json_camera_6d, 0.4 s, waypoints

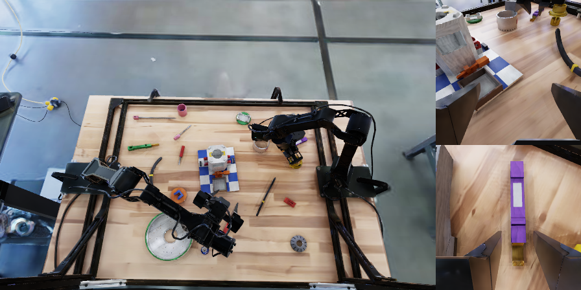R 298 5 1106, 43 18 89, 43 82 -37, 33. L 32 200 963, 46 -46 76, 82 54 -17, 79. Camera 1024, 1 -42 -91
{"right": {"position": [0.298, 0.005, 1.106], "rotation": [0.795, -0.540, -0.276, 0.429, 0.823, -0.373], "gripper": 0.033}, "left": {"position": [0.032, 0.200, 0.963], "rotation": [0.334, -0.701, -0.631, 0.823, 0.543, -0.167], "gripper": 0.079}}

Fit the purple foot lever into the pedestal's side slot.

{"right": {"position": [0.300, 0.005, 1.110], "rotation": [0.795, -0.542, -0.272, 0.430, 0.820, -0.378], "gripper": 0.000}, "left": {"position": [0.032, 0.199, 0.963], "rotation": [0.333, -0.700, -0.631, 0.823, 0.542, -0.167], "gripper": 0.080}}
